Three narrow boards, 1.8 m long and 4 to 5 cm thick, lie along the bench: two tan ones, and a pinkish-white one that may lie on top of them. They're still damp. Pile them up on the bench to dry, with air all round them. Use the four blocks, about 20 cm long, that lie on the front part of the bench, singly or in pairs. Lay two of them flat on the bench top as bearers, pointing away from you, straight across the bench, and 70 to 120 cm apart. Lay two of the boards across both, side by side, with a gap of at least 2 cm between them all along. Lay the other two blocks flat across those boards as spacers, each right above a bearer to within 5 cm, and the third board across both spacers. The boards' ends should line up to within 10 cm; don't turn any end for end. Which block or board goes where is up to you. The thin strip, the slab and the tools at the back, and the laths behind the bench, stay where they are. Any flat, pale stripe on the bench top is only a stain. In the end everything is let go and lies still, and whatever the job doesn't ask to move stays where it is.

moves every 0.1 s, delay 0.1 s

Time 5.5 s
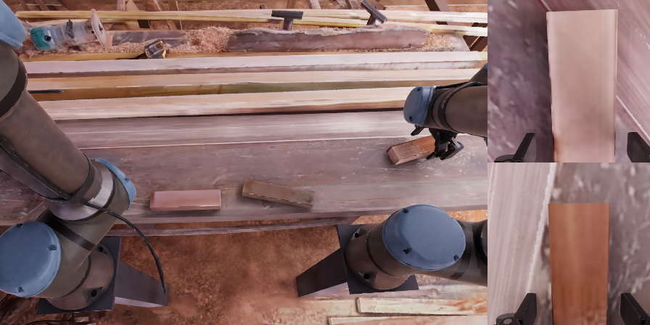C563 R634685358500600500528500404077 L360685342500600500557500582082

R499504499 L500503501
R500503499 L500503501
hold
hold
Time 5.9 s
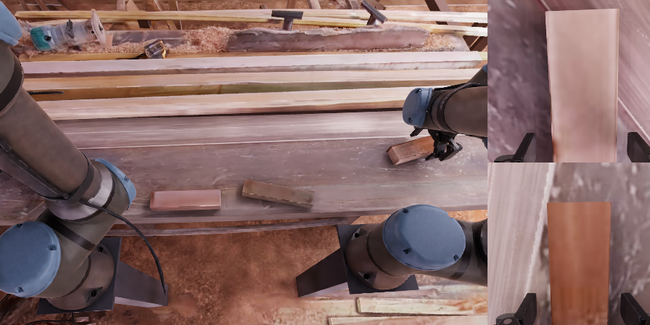C563 R634686358500600500528500404077 L360686342500600500557500582082

hold
hold
R500501500500500500460 L500500500500501500460
R500500500500500500460 L500500500500501500460
R500500500500500500460 L500500500500501500460
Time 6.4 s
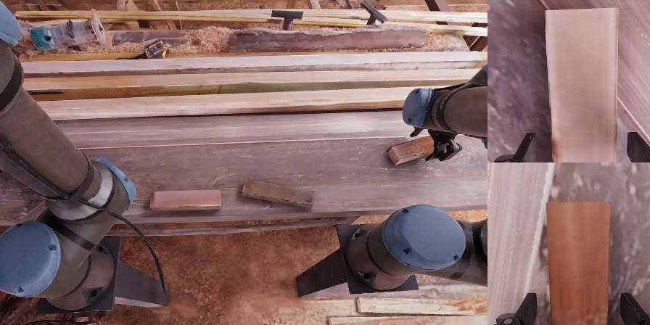C563 R634686358500600500528500404070 L360686342500600500558500582074

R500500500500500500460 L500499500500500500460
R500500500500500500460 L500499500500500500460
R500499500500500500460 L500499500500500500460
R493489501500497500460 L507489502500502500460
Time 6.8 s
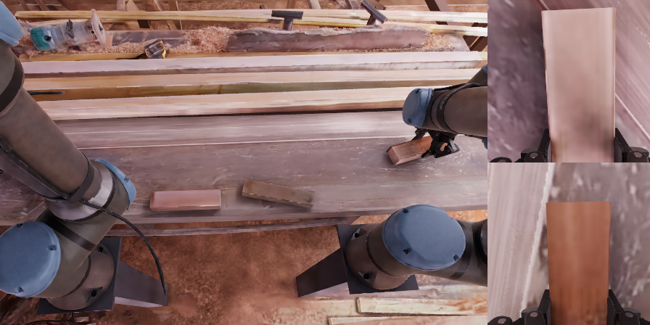C563 R634686358500600500528500404049 L360686342500600500558500581053

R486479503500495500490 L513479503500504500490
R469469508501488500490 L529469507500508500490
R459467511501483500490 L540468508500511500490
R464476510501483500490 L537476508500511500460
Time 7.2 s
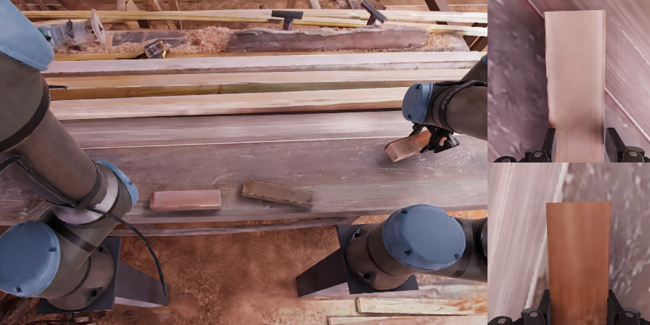C563 R627679358500600500537500407049 L367679343500600500563500578044

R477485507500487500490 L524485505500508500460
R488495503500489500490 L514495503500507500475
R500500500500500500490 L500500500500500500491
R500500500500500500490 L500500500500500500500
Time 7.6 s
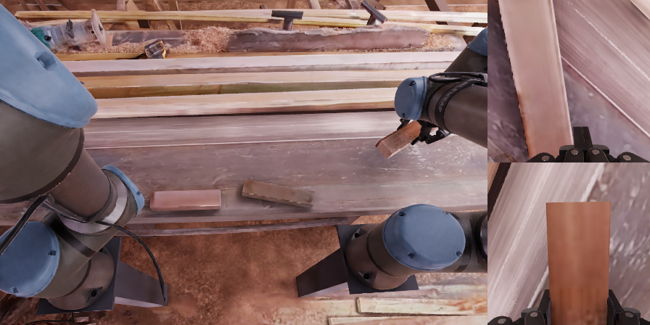C563 R619674361500600500553500415049 L376674345500600500571500570000

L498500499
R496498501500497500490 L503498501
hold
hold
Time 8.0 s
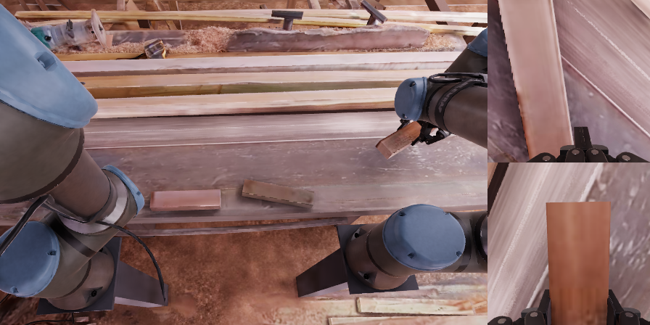C563 R619674360500600499551500414049 L376674345500600500570500571000

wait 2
L500499500500500500540
L500499500500500500540
L494501499500498500540
L489504498500497500540
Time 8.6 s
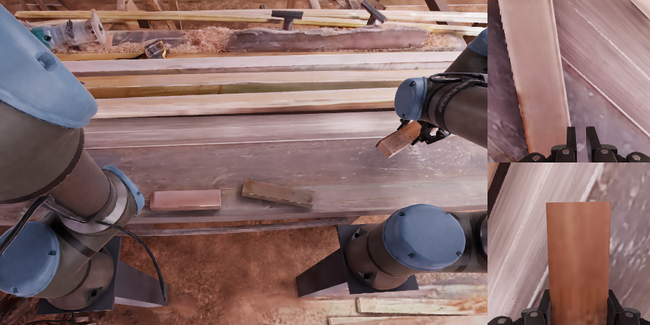C563 R619674360500600500551500414049 L375674345500600500570500571019

L484505498500495500540
L484505498500495500540
L484505498500495500531
L485505497500496500518
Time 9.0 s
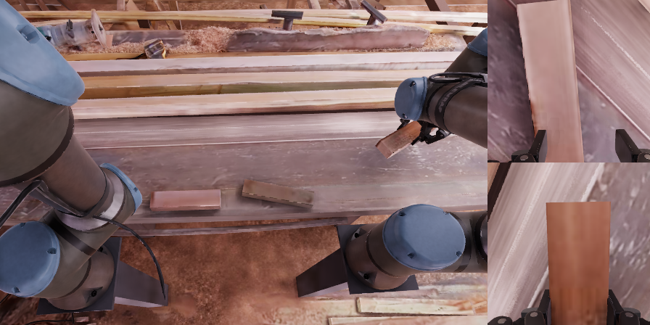C563 R619674360500600500551500414049 L370675344500600500566500575071

L486505497500496500505
L487504498500496500500
L489503499500497500500
L493505499
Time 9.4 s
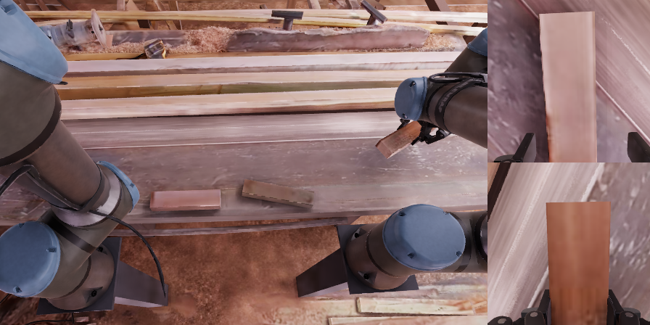C563 R619674360500600500551500414049 L365677343500600500562500578083

L496507499
L497509499500499500500
L498508499
L499507499
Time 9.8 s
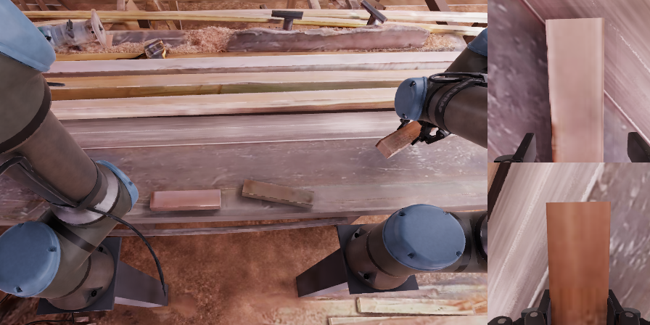C563 R619674360500600500551500414049 L363679343500600500562500579083

L501507499
L501506499
L501506499
L500505500
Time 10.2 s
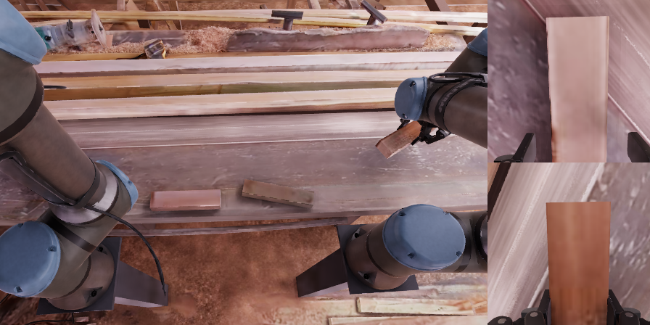C563 R619674360500600500551500414049 L363681343500600500561500579083

L501506500
L501505500
L501504499
L501504499
